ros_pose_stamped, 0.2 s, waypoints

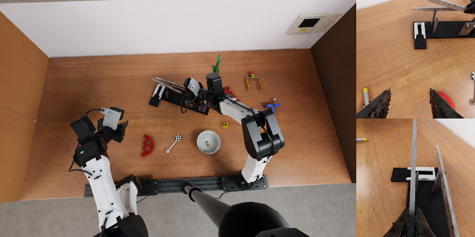R 427 8 124, 34 81 -48, 92 -40 -1, 5. L 269 273 221, 67 -31 -67, -42 -91 0, 39. Camera 29 56 949, 31 -2 -95, -5 -100 0
right_pose: {position: {x: 0.4269, y: 0.0084, z: 0.1235}, orientation: {x: -0.721, y: -0.472, z: -0.423, w: 0.282}}
right_gripper: {position: 0.0048}
left_pose: {position: {x: 0.2686, y: 0.2733, z: 0.2205}, orientation: {x: 0.893, y: -0.196, z: 0.395, w: 0.086}}
left_gripper: {position: 0.0392}

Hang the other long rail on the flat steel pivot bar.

right_pose: {position: {x: 0.4313, y: 0.0166, z: 0.1113}, orientation: {x: -0.740, y: -0.495, z: -0.387, w: 0.241}}
right_gripper: {position: 0.0000}
left_pose: {position: {x: 0.2686, y: 0.2733, z: 0.2205}, orientation: {x: 0.893, y: -0.196, z: 0.395, w: 0.087}}
left_gripper: {position: 0.0396}
